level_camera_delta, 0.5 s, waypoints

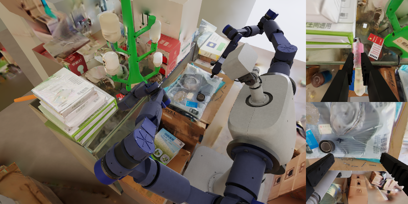R 410 833 901, -16 98 10, 54 0 84, 73. L -150 735 587, -52 76 37, 56 -2 83, 11. Camera 874, 0 79 62, 100 0 0

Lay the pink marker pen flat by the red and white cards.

R501500501500501500501 L478595568499500500489
